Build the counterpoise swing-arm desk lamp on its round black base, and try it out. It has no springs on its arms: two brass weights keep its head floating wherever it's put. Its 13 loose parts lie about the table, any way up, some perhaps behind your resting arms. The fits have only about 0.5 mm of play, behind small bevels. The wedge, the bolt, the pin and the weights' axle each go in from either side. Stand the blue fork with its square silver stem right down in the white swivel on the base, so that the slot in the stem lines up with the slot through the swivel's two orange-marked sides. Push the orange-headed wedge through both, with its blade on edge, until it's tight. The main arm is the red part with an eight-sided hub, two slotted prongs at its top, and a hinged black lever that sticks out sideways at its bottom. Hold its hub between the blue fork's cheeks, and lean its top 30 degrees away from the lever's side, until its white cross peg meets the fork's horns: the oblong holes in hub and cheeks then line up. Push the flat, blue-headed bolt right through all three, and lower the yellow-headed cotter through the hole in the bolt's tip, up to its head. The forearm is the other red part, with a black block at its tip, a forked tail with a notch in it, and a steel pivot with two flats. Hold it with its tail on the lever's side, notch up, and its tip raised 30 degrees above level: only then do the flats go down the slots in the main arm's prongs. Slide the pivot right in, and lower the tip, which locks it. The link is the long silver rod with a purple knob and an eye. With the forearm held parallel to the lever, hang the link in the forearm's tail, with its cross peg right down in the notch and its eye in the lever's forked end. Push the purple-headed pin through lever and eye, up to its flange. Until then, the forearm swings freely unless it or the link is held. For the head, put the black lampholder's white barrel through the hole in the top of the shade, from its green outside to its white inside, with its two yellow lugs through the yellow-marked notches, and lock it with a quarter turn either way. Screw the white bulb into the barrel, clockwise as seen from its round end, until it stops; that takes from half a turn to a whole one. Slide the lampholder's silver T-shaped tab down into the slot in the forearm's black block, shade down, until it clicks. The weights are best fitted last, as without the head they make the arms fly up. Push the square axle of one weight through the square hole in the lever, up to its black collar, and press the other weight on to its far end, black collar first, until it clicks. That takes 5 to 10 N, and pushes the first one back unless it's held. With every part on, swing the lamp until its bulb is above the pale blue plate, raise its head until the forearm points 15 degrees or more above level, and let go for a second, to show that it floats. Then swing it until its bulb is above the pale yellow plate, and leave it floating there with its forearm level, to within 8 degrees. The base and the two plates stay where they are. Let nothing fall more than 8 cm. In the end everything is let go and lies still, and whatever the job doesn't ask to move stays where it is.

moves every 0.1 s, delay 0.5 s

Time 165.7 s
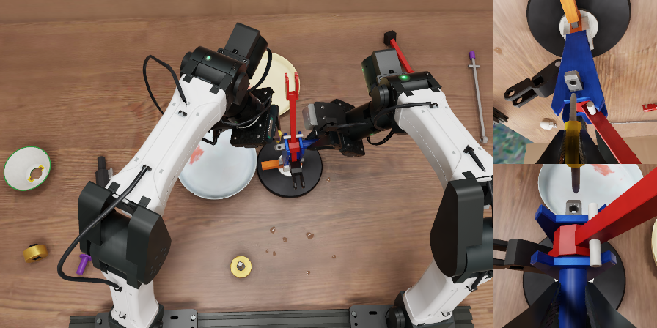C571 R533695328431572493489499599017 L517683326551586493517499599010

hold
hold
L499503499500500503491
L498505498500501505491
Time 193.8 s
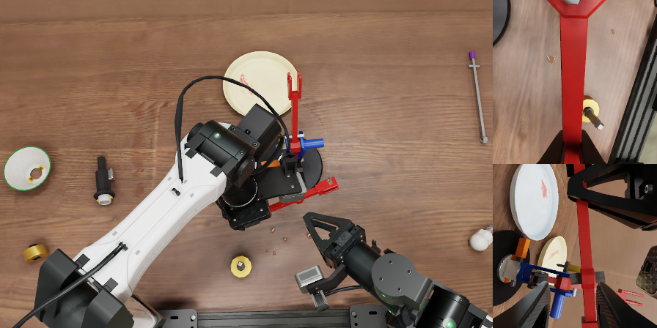C571 R531679288437533570476406523032 L507687289525595481525475406009

R513498500494500507500
R512498500495500507500
R512498500495500507500
R513498501495500507500
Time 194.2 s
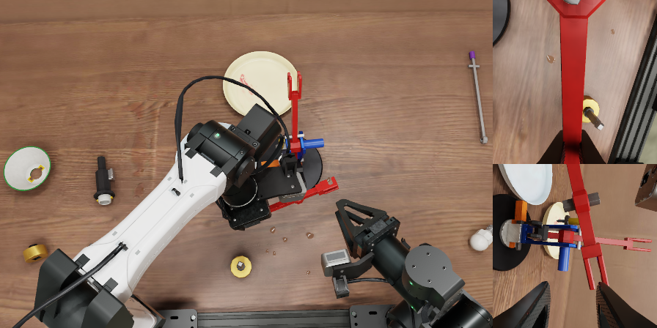C571 R545677293448533579490406532032 L507687289525595481525475406009

R518499503494501507500
R520501506492502508500
R531503512490505511500
R540503516488508514500
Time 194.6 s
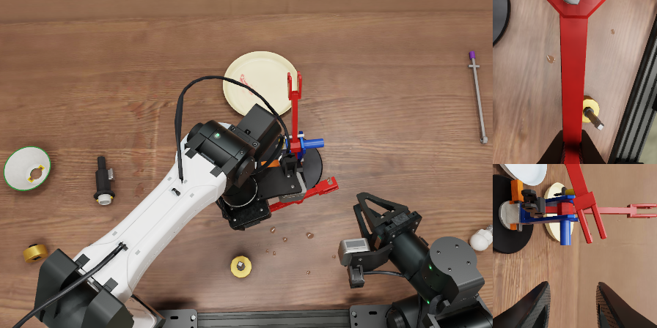C571 R553676295453534582500408539032 L507687289525595481525475406009

R549506523486512517500
R552506528486514519500
R555507533487518519500
R558508536486522520500
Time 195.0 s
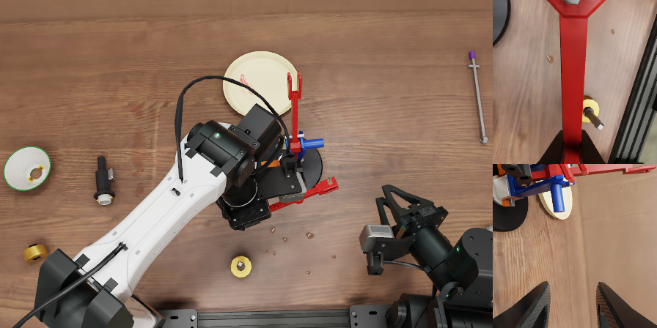C571 R563676298461536585512411543032 L507687289525595481525475406009

R558513539484525521500
R561518542482528522500
R561524545481531522500
R561526546481533521500
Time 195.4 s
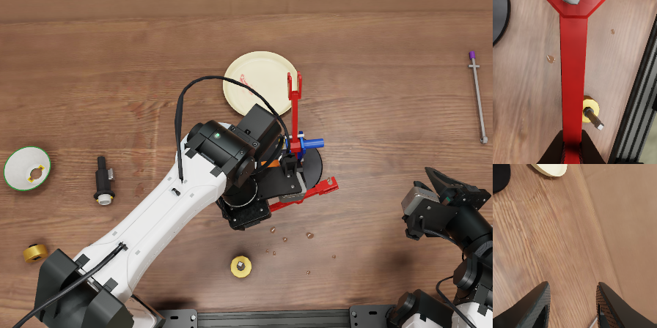C571 R585678309475546585539424552032 L507687289525595481525475406009

R558530548480534521500
R555533550480534521500
R548536553480533521500
R544539553480533521500
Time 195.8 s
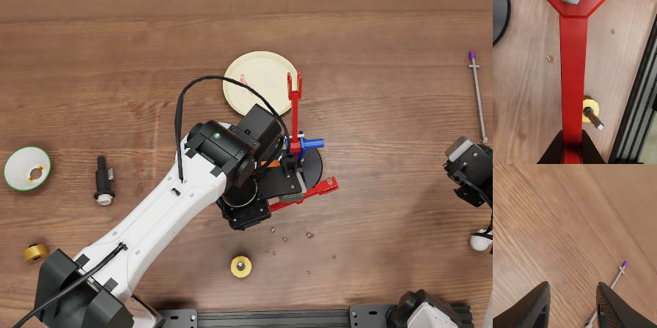C571 R604683324485557581566445551032 L507687289525595481525475406009

R540540553482532520500
R537540553483531518500
R528539547485528516500
R521537543487524514500
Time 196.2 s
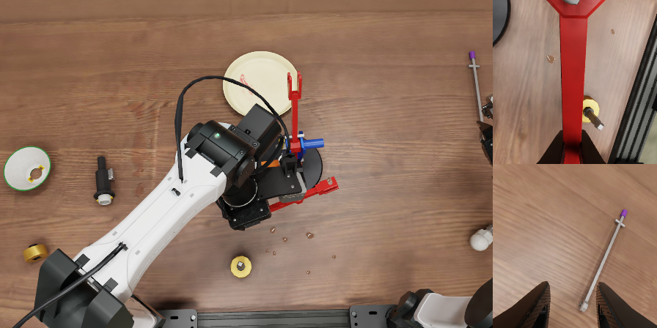C571 R622690340496569572587466537032 L507687289525595481525475406009

R511535530490517510500
R505534522494512506500
R499527510496507504500
R496520504496503503500
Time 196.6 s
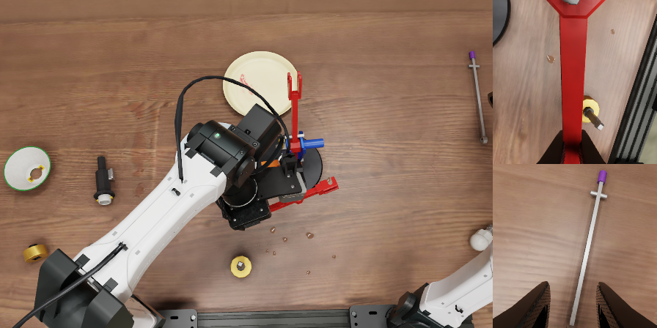C571 R636701358501582557599490512032 L507687289525595481525475406009

R496513502498501502500
R496510502
R495512500
R495512500
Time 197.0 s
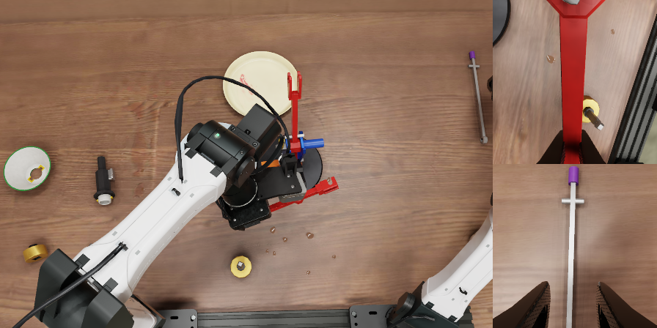C571 R641710369503587549600500494032 L507687289525595481525475406009

R495511500
R496510500
R498506500
R499502499
